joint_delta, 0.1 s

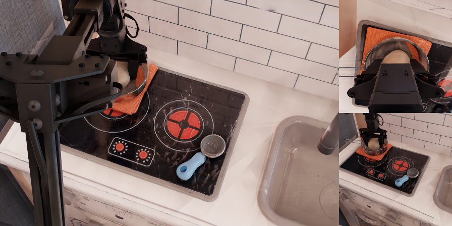R joints 21 35 -8 -2 62 5, 371 137 34, 1 -1 -100, 27 -96 2, 45. Camera -10 -108 606, 50 20 -84, 38 -93 0

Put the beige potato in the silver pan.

R500500500500499500455
